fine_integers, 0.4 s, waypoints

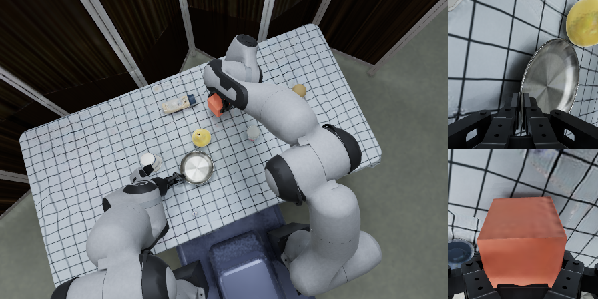R 642 -143 77, -15 39 -91, -95 -32 2, 63. L 422 95 39, 15 -65 -74, 16 -72 67, 4. Camera 230 -14 1199, 20 -8 -98, -36 -93 0
64206,-14330,7732,-23222,16790,5248,6266,42195,9470,3873,23937,2685,1024,423

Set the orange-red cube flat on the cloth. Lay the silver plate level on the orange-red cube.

62180,-14441,15232,-14679,24036,7169,4500,39217,13409,13935,23923,985,353,36
